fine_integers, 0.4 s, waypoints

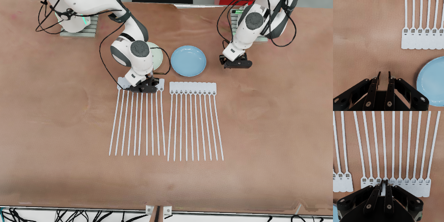R 395 -77 22, -2 0 -100, -2 -100 0, 11. L 269 359 41, -1 0 -100, -1 -100 0, 27. Camera 860 20 1022, -31 1 -95, -2 100 1
39497,-7697,2250,-31369,367,299,1145,26929,35866,4103,-31381,151,128,2746

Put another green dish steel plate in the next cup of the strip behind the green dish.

39327,-7988,2661,-31372,364,247,1129,26927,35926,4021,-31375,137,140,2736
